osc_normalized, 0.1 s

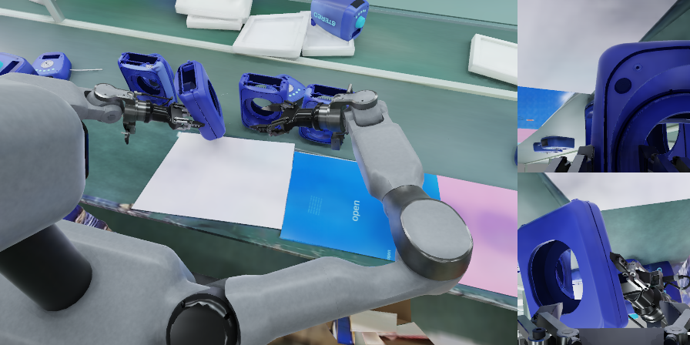R 538 -150 251, 12 92 -36, -98 17 11, 86. L 573 36 151, 39 -83 -40, 90 43 0, 34. Camera -21 -282 860, 52 12 -84, 24 -97 1

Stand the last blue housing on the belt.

[0.002, 0.005, -0.002, 0.000, 0.000, 0.000, -1.00, 0.136, 0.014, -0.026, 0.030, 0.008, 0.177, 1.00]
